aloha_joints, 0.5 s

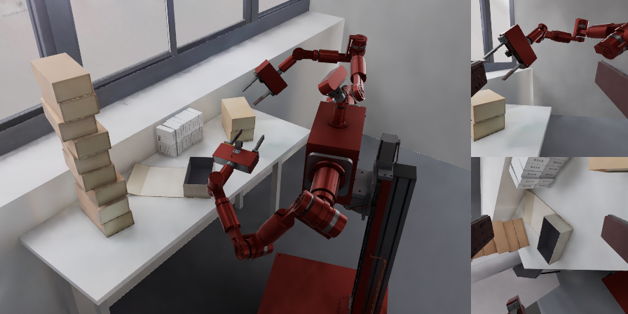R joints 55 13 -50 -94 127 46 57, 496 -480 291, 65 46 -61, -50 -34 -79, 94. L joints -120 -98 135 -87 -107 50 72, 391 -115 307, -20 -95 26, -98 21 1, 94. Torso joints 589. Base. Head -12 41. Camera -16 1429 1293, 24 -79 -56, -96 -29 0
[-2.086, -1.713, 2.357, -1.516, -1.865, 0.867, 1.257, 1.00, 0.956, 0.226, -0.881, -1.633, 2.212, 0.798, 0.995, 1.00, 0.589, 0.000, 0.000, 0.000, -0.209, 0.719]

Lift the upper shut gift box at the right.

[-2.085, -1.713, 2.357, -1.516, -1.865, 0.868, 1.256, 1.00, 0.956, 0.226, -0.881, -1.633, 2.212, 0.798, 0.996, 1.00, 0.589, 0.025, 0.006, 0.006, -0.207, 0.717]
